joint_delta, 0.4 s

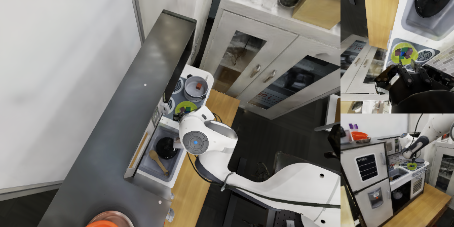R joints 5 43 -20 -84 -20 136 78, 751 -218 95, 14 -48 -86, 96 28 0, 35. Camera 744 28 841, 11 -28 -95, -93 -36 0

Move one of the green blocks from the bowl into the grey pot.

R468539526529549498483501
